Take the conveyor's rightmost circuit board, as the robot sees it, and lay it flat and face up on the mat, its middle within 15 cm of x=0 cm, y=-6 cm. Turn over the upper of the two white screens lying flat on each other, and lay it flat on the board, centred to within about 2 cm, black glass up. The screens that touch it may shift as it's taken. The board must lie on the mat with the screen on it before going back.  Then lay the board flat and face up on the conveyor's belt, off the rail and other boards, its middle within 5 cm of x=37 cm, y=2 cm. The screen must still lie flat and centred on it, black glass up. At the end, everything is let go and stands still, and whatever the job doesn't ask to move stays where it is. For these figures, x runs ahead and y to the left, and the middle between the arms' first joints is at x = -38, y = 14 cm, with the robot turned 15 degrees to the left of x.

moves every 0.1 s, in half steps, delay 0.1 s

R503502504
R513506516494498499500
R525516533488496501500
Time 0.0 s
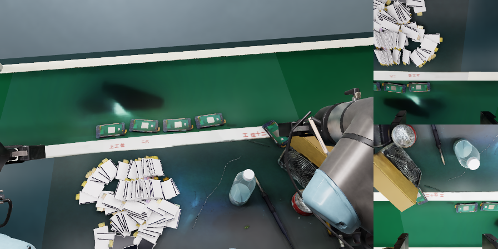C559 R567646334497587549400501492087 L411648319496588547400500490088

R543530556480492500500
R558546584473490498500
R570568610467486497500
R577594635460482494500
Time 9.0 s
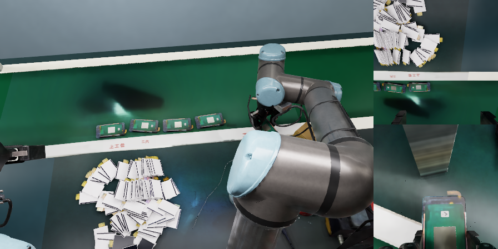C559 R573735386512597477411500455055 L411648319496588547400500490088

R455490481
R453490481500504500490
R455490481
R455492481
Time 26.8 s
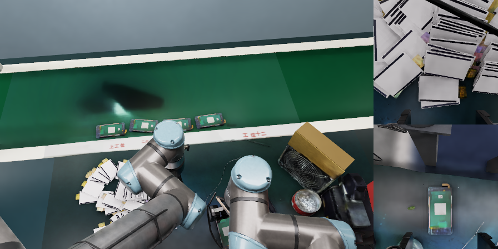C559 R533716302500600500402500478079 L490740338500600500462500592079

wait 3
L500528500500502500500
L501582494500506500500
L498608492500508500500
L498596492500508500500
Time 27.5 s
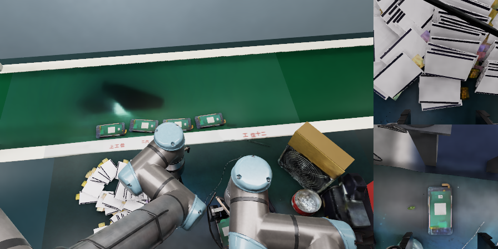C559 R533716302500600500402500478079 L490744338500600500463500593079

L499568494500506500500
L499538496
L500520498
L500508498
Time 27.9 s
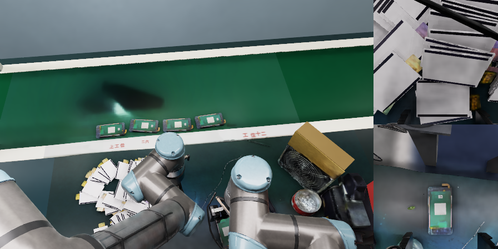C559 R533716302500600500402500478079 L490753337500600500466500594079

hold
hold
hold
hold
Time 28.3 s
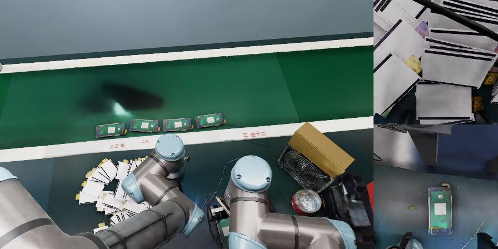C559 R533716302500600500402500478079 L490754336500600500466500594079

hold
hold
hold
hold
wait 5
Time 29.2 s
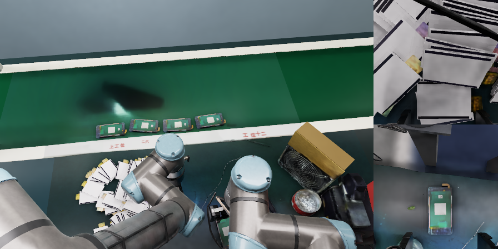C559 R533716302500600500402500478079 L490754337500600500466500594079

L498504500
L498506500
L498508500
L498508500
L498508498
L496506499
L496504499
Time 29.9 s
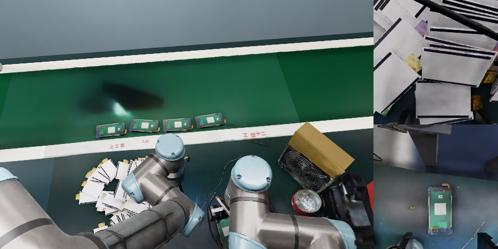C559 R533716302500600500402500478079 L491754337500600500466500594079

L496504499
L498504498
L498502498
hold
hold
L500502500
L500502500
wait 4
L500492500
L500482498
L500482498
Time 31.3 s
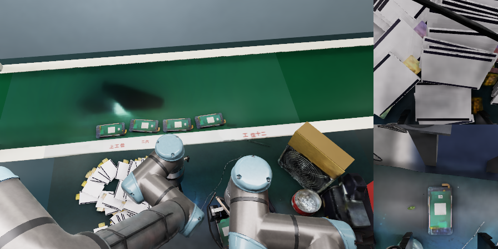C559 R533716302500600500402500478079 L490755337500600500466500594079

L502484500
L502488502
L502492502
L502494502500500500489
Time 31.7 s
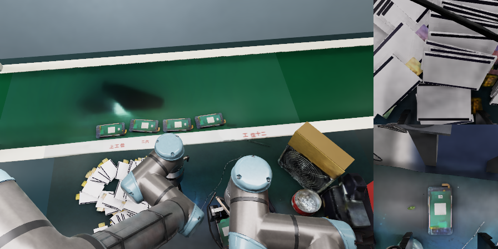C559 R533716302500600500402500478079 L490753336500600500466500594079

L503494504500500500489
L503494504500500500489
L502496502
L502498502500500500495
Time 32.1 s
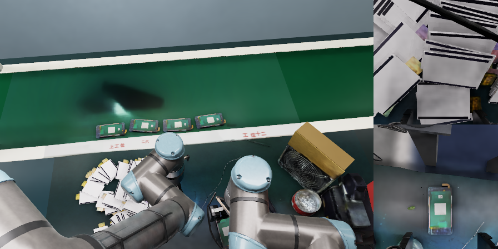C559 R533716302500600500402500478079 L490753336500600500466500594071

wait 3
L500504498
L498504498
L498504498
L498504498
L498504498
hold
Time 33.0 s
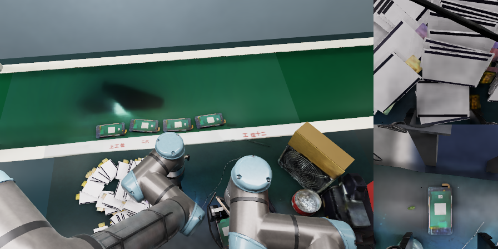C559 R533716302500600500402500478079 L490753337500600500466500594068

hold
hold
L500500500500500500482
L500500500500500500482
